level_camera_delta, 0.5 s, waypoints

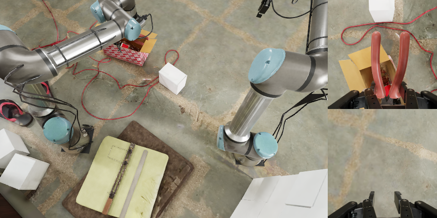R 492 737 829, 0 100 0, -36 0 -93, 42. L -157 853 777, -1 100 10, -66 6 -75, 49. Camera 1099, 1 93 38, 100 -1 0

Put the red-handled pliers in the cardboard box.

R500500500500500500499 L410544562492459501460
